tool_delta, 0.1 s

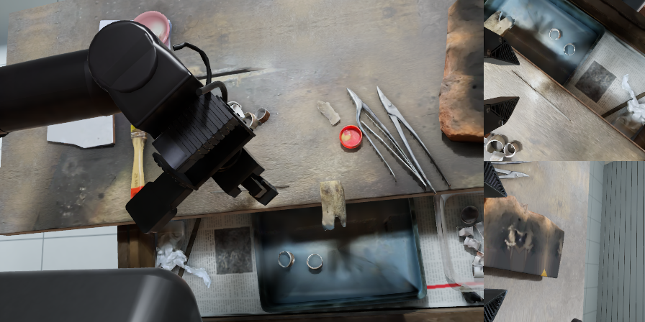R 152 724 213, -17 61 78, 98 3 19, 103. L -229 794 159, 0 100 -2, -65 1 76, 40. Camera 869, -30 93 22, 95 30 0

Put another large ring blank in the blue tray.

L477568493499499508501
